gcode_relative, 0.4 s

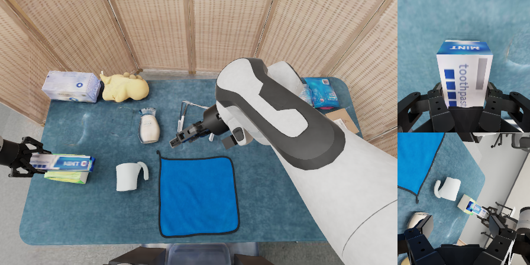R 435 68 292, -29 74 -61, -46 45 77, 80. L 379 575 124, 0 -34 -94, 100 4 -1, 53. Camera 241 -3 866, 36 4 -93, 7 -100 -2

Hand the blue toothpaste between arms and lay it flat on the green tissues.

T1 G91 G1 X7.5 Y0.1 Z-2.3 A3.5 B6.0 C-2.4 S80.0
T2 G91 G1 X-0.2 Y0.5 Z-16.5 A0.0 B0.0 C0.2 S13.2
